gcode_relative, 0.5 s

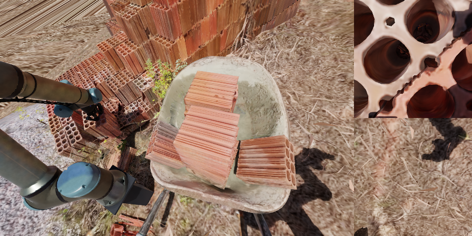R 383 -558 806, 49 2 -87, -1 100 1, 88. L 292 914 366, 2 4 -100, 98 18 3, 32. Camera 119 46 1041, 41 42 -81, 45 -87 -22

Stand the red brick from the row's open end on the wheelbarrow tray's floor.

T2 G91 G1 X-1.7 Y-2.8 Z57.2 A0.0 B0.0 C0.0 S22.3
